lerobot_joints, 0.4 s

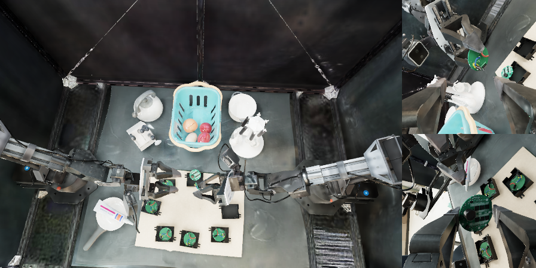R joints 10 -8 46 22 -17 34, -52 -17 194, -5 93 -37, 62 -27 -74, 38. L joints -10 -13 58 -13 -35 69, -36 52 220, -5 -99 -16, -52 16 -84, 57. Camera -149 -20 959, 34 1 -94, 4 -100 1
{"right_j1.pos": 9.5, "right_j2.pos": -7.9, "right_j3.pos": 46.2, "right_j4.pos": 22.2, "right_j5.pos": -17.3, "right_j6.pos": 34.4, "right_grip.pos": 60, "left_j1.pos": -9.6, "left_j2.pos": -13.4, "left_j3.pos": 58.2, "left_j4.pos": -12.8, "left_j5.pos": -35.1, "left_j6.pos": 69.1, "left_grip.pos": 91}

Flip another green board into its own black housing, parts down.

{"right_j1.pos": 14.3, "right_j2.pos": -2.5, "right_j3.pos": 48.8, "right_j4.pos": 28.4, "right_j5.pos": -39.9, "right_j6.pos": 29.1, "right_grip.pos": 49, "left_j1.pos": -9.6, "left_j2.pos": -13.4, "left_j3.pos": 58.2, "left_j4.pos": -12.8, "left_j5.pos": -35.1, "left_j6.pos": 69.1, "left_grip.pos": 91}
